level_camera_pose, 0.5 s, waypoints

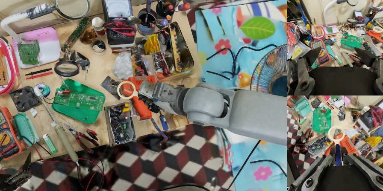R -9 897 131, -51 84 20, 36 0 93, 14. L -381 813 -48, 4 60 80, 100 0 -5, 101. Camera 1059, 0 99 14, 100 0 0
R498724283449584520536500593014 L405703238504560580600500495101

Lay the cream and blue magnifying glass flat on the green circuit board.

R465730280447584510517500599000
